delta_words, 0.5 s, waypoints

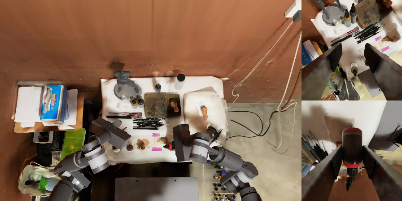R 110 1246 136, -29 96 0, 11 3 -99, 33. L -139 1144 211, 22 90 38, 86 0 -51, 43. Camera 1322, 0 96 28, 100 0 0

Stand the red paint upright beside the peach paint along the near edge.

R left 38 up 4 near 6 tipaway 1 cw 14 tipleft 29 close 10 L right 0 close 1
